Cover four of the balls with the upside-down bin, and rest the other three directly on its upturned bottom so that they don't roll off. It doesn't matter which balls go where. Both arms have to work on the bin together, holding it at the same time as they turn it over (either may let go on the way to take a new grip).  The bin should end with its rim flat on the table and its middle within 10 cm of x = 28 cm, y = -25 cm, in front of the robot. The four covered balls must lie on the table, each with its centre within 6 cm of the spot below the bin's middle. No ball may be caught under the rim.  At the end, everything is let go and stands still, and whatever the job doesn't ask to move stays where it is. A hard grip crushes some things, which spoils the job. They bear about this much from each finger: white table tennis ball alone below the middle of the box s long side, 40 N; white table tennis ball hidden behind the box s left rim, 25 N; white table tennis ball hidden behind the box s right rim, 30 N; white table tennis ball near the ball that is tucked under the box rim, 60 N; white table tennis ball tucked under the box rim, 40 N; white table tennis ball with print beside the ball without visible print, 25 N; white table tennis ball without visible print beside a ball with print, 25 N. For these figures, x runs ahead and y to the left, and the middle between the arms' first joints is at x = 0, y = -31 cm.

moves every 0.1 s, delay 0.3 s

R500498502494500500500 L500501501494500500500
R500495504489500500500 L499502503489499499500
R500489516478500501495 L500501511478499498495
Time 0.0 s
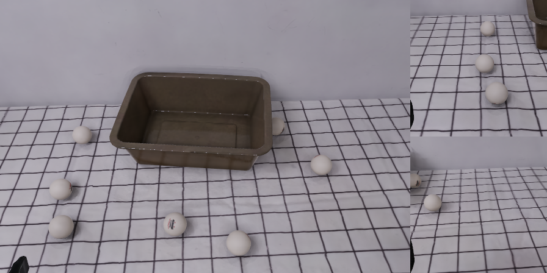C546 R582598291503530595600500497101 L432599289496536593600504503101

R500484527471500501495 L500499519471500498495
R491486546467495500492 L520501530468509499492
R482492558467491500492 L539504537467519500492
R473504567469489498492 L556511539470524502492
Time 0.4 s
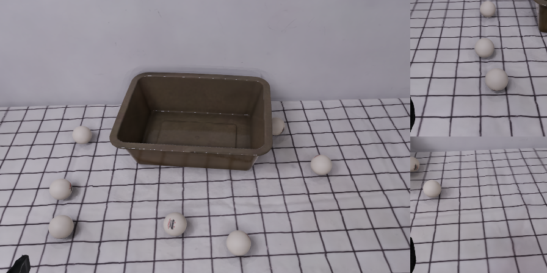C546 R582597293502547588600501497097 L432601291496551586600503503098

R468514570472488497492 L565515537474526503492
R464525568475489497492 L570521531478525504492
R463532565478489496492 L571524527481524505492
R462539559481490496492 L571528520483522506492
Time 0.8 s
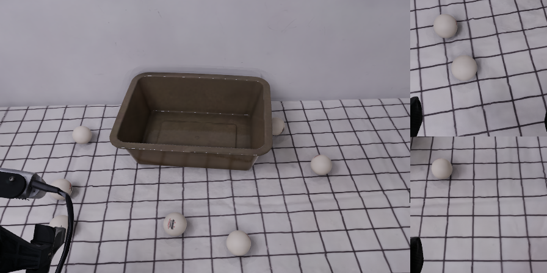C546 R575595312495576564600501507085 L444602303510579561598502481086

R461543555484490496492 L570528516486520506492
R469538541488493496492 L556524509490516505492
R477531529491495497492 L541519504493511504492
R488516515495497498492 L522511501496506502492
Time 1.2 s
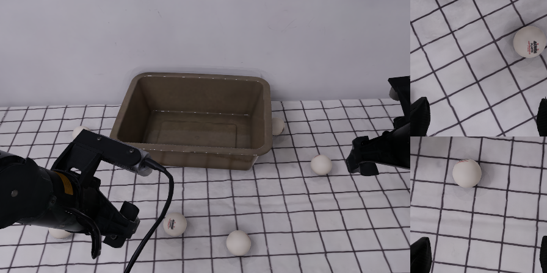C546 R564606332491590543598501517075 L465610311518590539591500458076

R496506507498499499492 L510505499498503501492
R500500503499499499493 L504501499499501501492
R500499502 L503500499499501501495
L503500499
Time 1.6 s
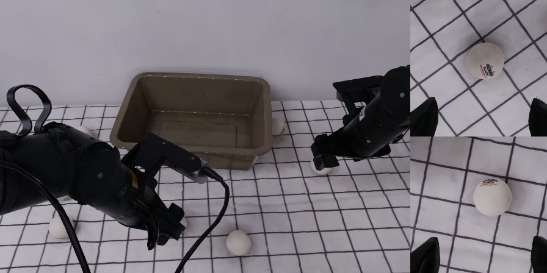C546 R555618343491595531597501525061 L480617314519594528583500444063

L502501499
hold
hold
hold
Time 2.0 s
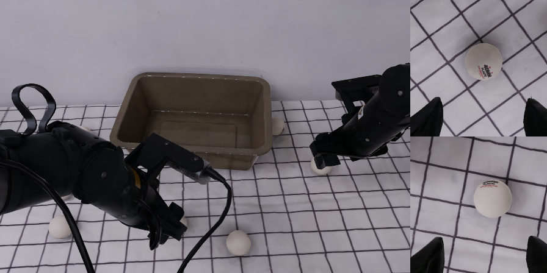C546 R555618343491595530597501525056 L481617314518594527583500444057

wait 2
R501506506 L503506505
R501512512 L506512509
R502523519 L509524515
R502531525 L512532520
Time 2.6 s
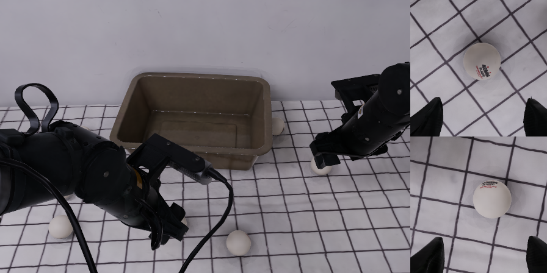C546 R555618344492595530597501525056 L481618314518595526583500444057

R501534524 L512535519
R499534520503501501500 L512534517502500498500
R498525515503501501500 L510525513502500498500
R498517513503502501500 L508517511503500498500
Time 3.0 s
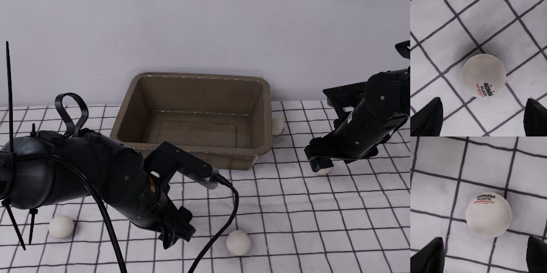C546 R555625347493596528597500526056 L483625317516596524583500444057

R499507510503502502495 L506507508503500498495
R499501507503502502495 L504501506503500498495
R500498505503501501492 L503498504502500498492
R500498505502502501492 L503498503502500498492
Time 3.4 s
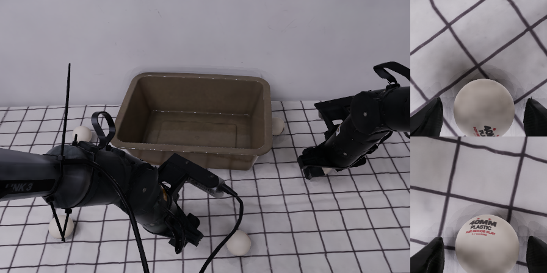C546 R555636351493596527596500526056 L485636320516596524583500444057

R500498504502502501492 L503498503502500498492
R500497503502501501492 L502497503502500498492
R500497502501501501493 L501497502501500499492
R501497501 L500498501501500500495
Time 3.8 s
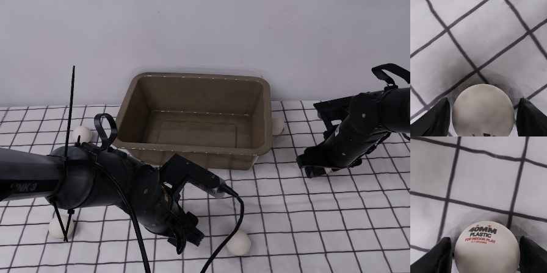C546 R555636352493596529597500526044 L485636321517595525583500444046

R502489498 L498489498
R502480495 L496479495
R489471483499493500506 L511466493496504503500
R475466472498485499500 L526458492491507507500
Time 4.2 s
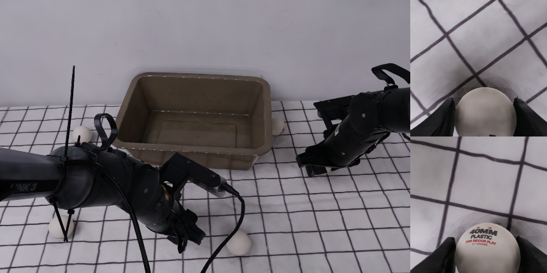C546 R554636353492595529597500526039 L486636321518595526583500444039

R470475470497482498500 L529468495491507507500
R470486471496484498500 L522483495492505506500
R483496480496491499500 L508499495494503505500
R494499487497496500500 L499505495495501504500
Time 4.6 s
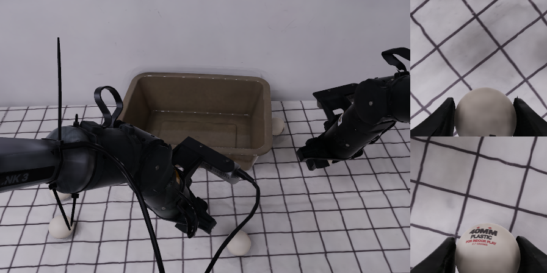C546 R552628351491595530595499531039 L490627321517596523580500441039

R499500492 L496503496497500503500
R500500494 L497501498
R500499494 L497501498
R501499494 L497501498
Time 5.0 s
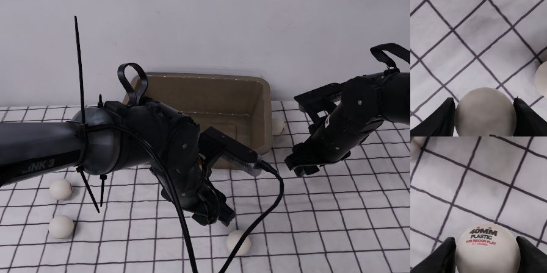C546 R544625345488596527590499544039 L496623320514598517578499437039

R501500495 L497501498
R500500497 L498501499
hold
hold
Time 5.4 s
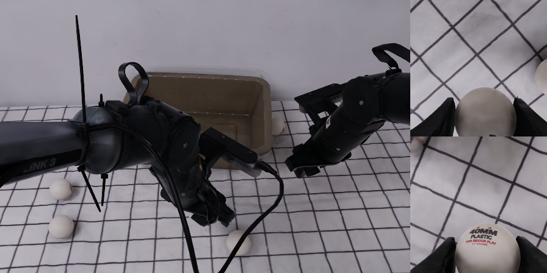C546 R544625344488596526590499544039 L496623320513598516577500437039

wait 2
L502513502
L503526504
L504532505
L505532505
